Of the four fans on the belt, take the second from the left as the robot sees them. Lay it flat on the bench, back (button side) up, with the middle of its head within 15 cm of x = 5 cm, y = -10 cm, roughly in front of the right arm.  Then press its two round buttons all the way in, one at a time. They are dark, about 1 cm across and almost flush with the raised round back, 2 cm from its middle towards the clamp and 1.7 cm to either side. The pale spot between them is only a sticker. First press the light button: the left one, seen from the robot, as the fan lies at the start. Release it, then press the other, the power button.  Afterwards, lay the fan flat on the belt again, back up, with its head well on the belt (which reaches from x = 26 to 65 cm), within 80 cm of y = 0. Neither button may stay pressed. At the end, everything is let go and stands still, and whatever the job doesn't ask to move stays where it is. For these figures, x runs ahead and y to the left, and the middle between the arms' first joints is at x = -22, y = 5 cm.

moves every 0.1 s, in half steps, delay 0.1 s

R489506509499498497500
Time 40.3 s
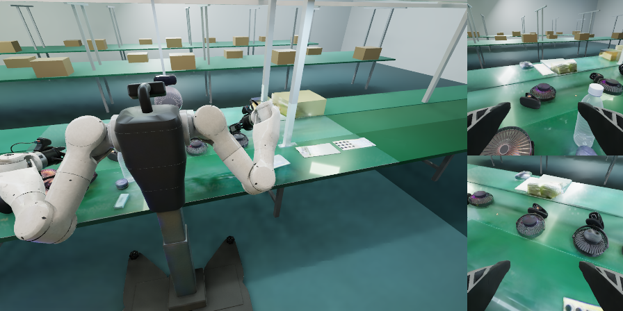C534 R503634518448558562577500564083e523635413 L313634462511526596599499489083e368627351

R479510519497494495500
R454520538495488490500e542472534
R438530552492484487500e553462557
R418542560486476483500
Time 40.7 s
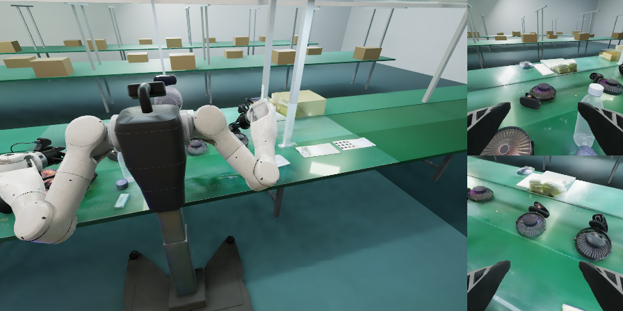C534 R497636524448562559573498568083e528632419 L313634462511526596599499489083e368627351

R410544572487474481500
R406544577487474481500
R406546577487474481500
R408546578488476479500
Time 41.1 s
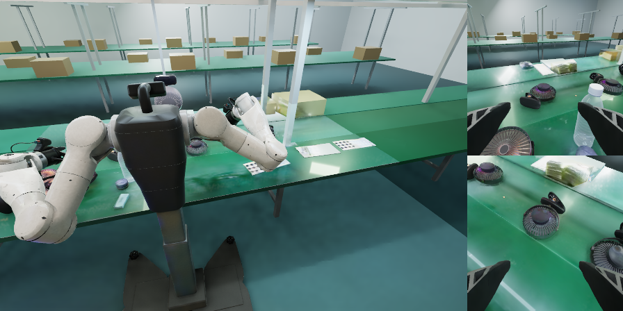C534 R479645538448573543560496580083e537623442 L313634462511526596599499489083e368627351

R411544577488476479500e503386658
R414546580486476477500e461446658
R412552592488474473500e417496665
R397562602486470470500e381516677
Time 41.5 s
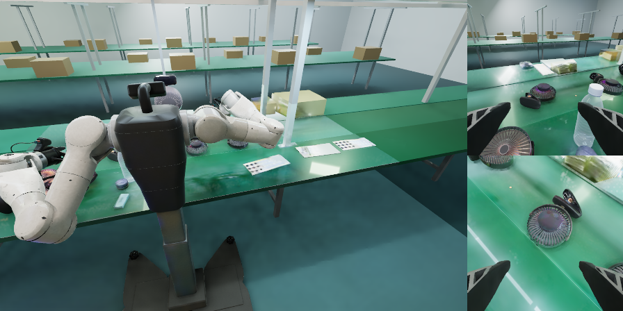C534 R463653550450582530547497588083e536613468 L313634462511526596599499489083e368627351

R378568608485466468500e352508682
R381572599487464467500e346494663
R398572583489468469500e352484630
R439556548493482481500
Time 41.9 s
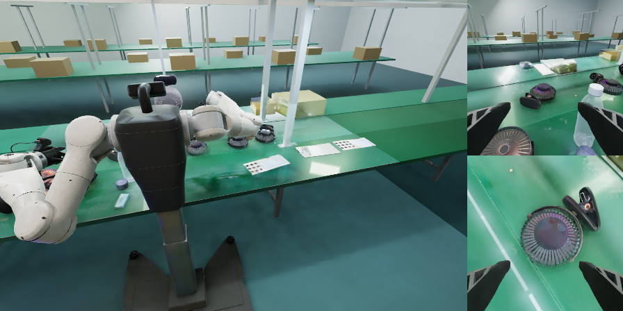C534 R444668565461591512528499596083e515616492 L313634462511526596599499489083e368627351

R475552526495492488500
R482542511497496495500
R488528505
R497514501
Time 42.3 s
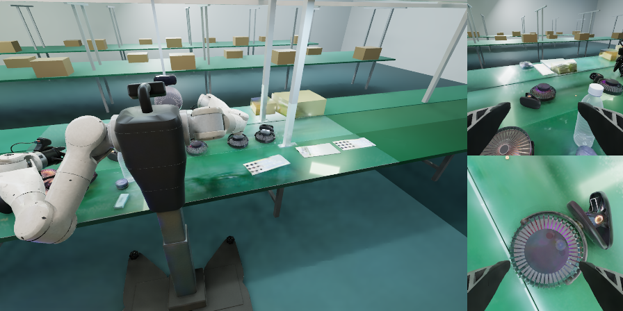C534 R438677571467594508522500598083e502616501 L313634462511526596599499489083e368627351

R496504499
R497500501
hold
R497506503
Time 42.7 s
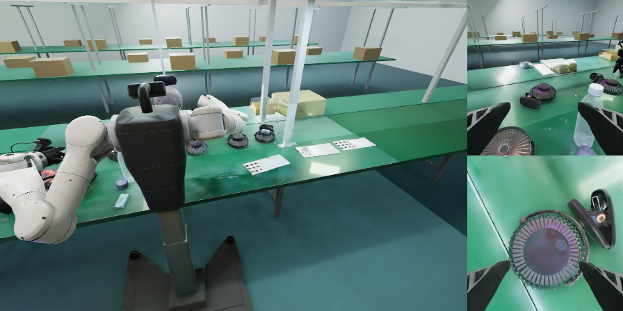C534 R438678571467594508522500597083e501617501 L313634462511526596599499489083e368627351

R494514505
R495518503
R495518503
R495518503
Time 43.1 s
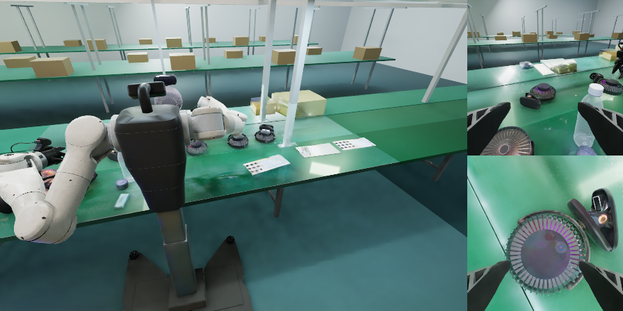C534 R437681571466594508522500598083e500618501 L313634462511526596599499489083e368627351

R495518503
R495518503
R494518505
R494518505
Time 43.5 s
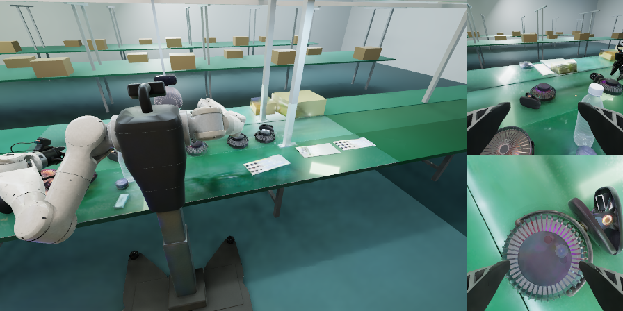C534 R436684572466594508522500598083e498619501 L313634462511526596599499489083e368627351

R497518503
R496518501
R496520501
R496520501
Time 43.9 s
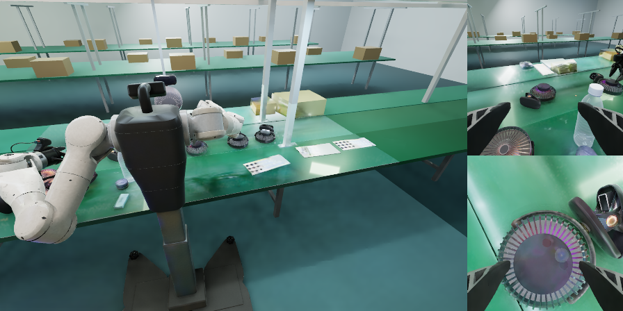C534 R434687573466594508522500597083e496620501 L313634462511526596599499489083e368627351

R496520501
R496520501
R494520500
R497516501
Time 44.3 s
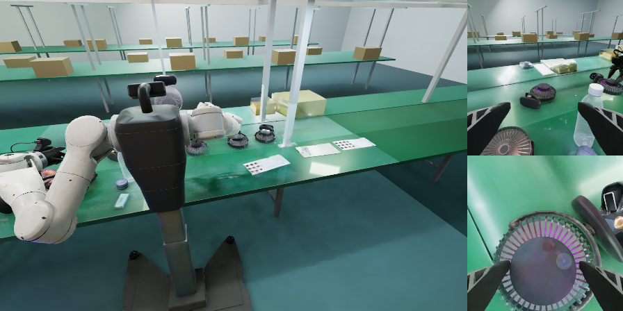C534 R433690573466594508522500597083e494621501 L313634462511526596599499489083e368627351

R498510499
R500506500501498498460
R501504498500498500460
R501504498498498499460
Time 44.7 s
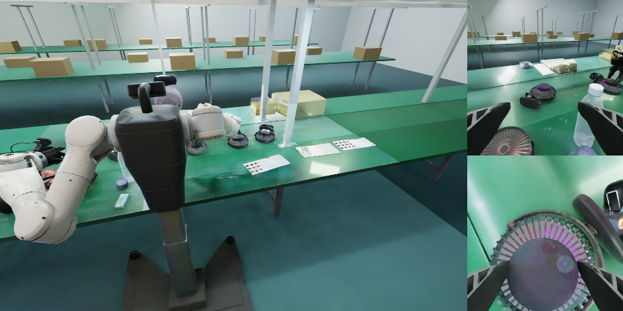C534 R433691573466594508522500598077e493621501 L313634462511526596599499489083e368627351

R501504498498500499460
R501504498501500498460
hold
hold
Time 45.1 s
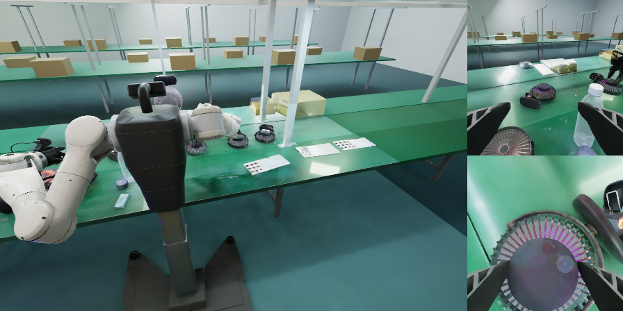C534 R433691573466594508522500598077e493621502 L313634462511526596599499489083e368627351

hold
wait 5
R501486496
R502470492
R516454461
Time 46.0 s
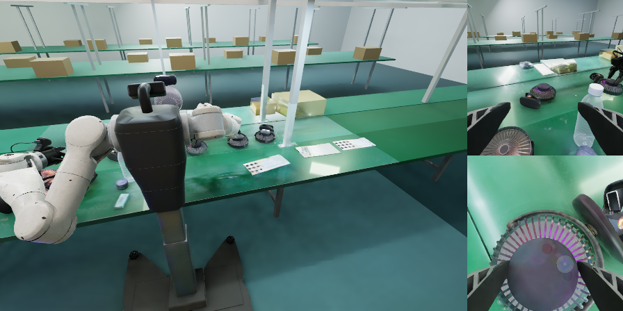C534 R433690572467594507522500598077e495621501 L313634462511526596599499489083e368627351

R526444431
R537466396
R539486376
R545498365
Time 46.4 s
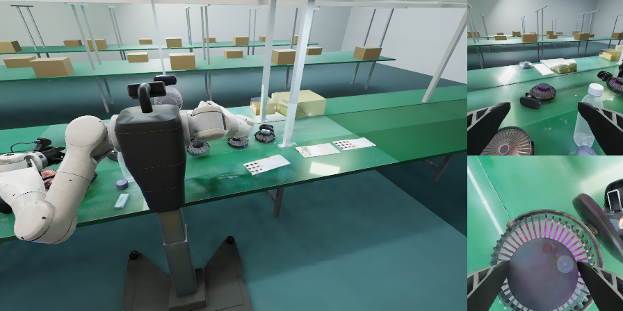C534 R441683553467594508522500597077e513620491 L313634462511526596599499489083e368627351

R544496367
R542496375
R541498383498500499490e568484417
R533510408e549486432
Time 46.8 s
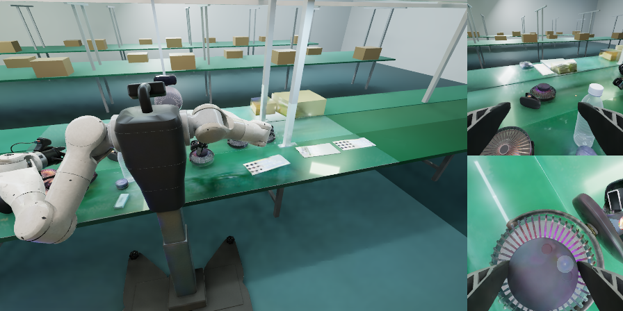C534 R449683531467594507522500598077e528619477 L313634462511526596599499489083e368627351

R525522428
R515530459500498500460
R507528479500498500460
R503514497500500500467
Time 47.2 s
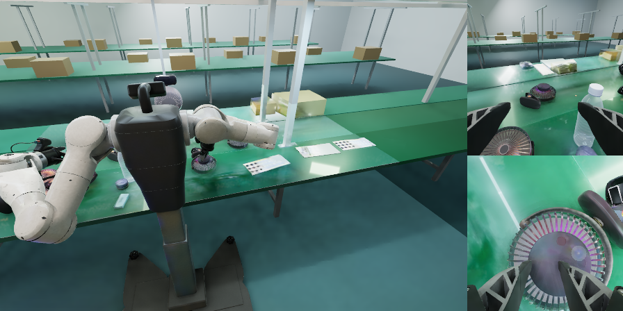C534 R452687518466594506521501598019e535617467 L313634462511526596599499489083e368627351

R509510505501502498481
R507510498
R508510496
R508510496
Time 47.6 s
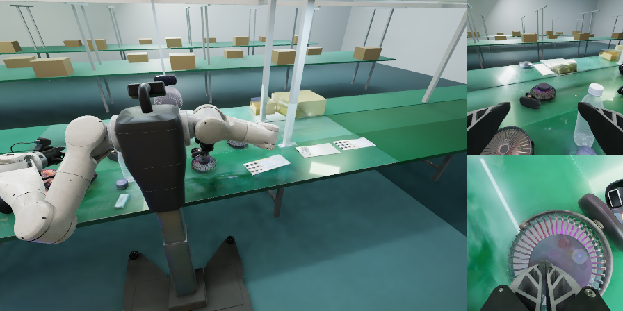C534 R452687519466594508521500598000e535617467 L313634462511526596599499489083e368627351

R508510496
R508510496
R508510496
R507494498
R507476498
R508474507499502497540
R506480521502502501540
R511494526502502501540
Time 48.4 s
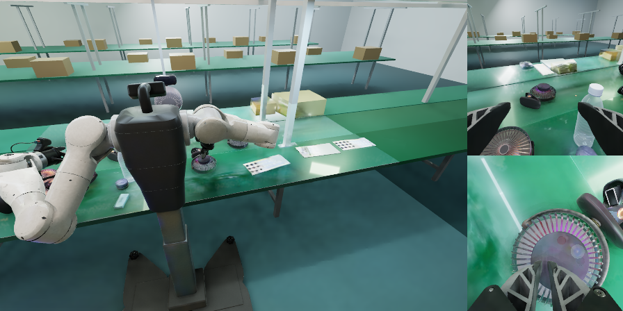C534 R454684519467594506522501598019e536616468 L313634462511526596599499489083e368627351

R511498526501502498540
R507500519501500498540
R501502511500500500526e499490510
R501502504500500500510e502488507
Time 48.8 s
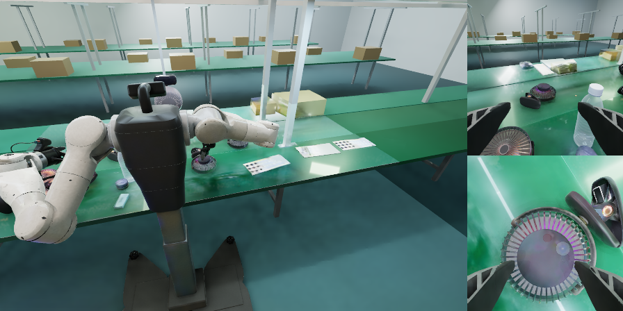C534 R455684523467594507522501597077e535615469 L313634462511526596599499489083e368627351

R505498506
R501498503
hold
hold
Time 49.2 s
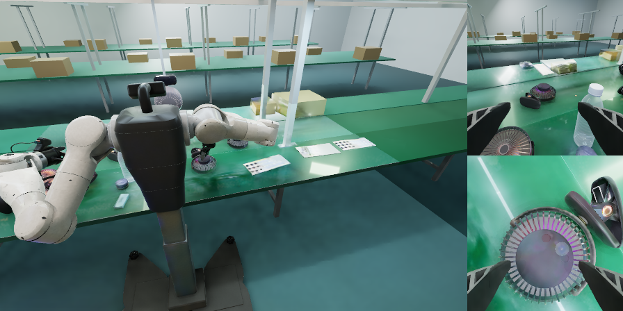C534 R455684523468594507522501597082e535614470 L313634462511526596599499489083e368627351

hold
R497504503
R494510505
R492514504501500503500
R492514504
R494514500
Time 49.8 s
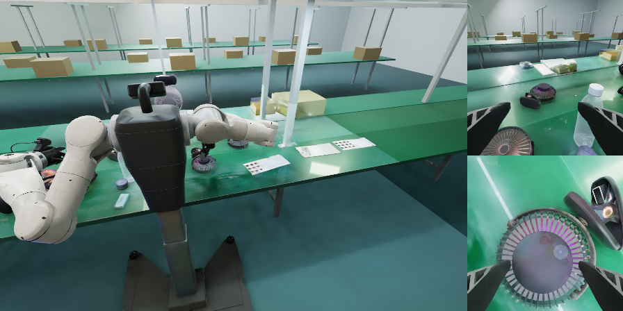C534 R454686524467594507522500597082e535615470 L313634462511526596599499489083e368627351

R493514502
R494516500
R493516502e496500507
R494512500e498496508
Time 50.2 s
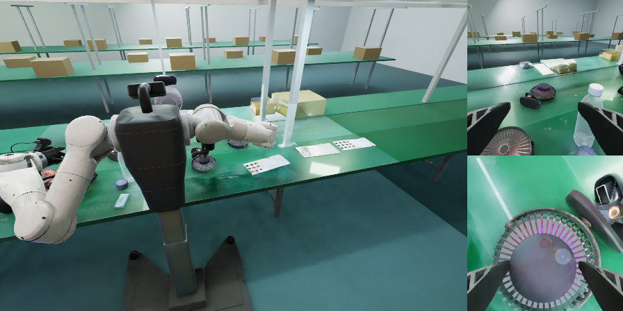C534 R453689524467594507523500597082e534617470 L313634462511526596599499489083e368627351

R497506501
R499502502502500501460
R499502502502500501460
R500502500500498500460
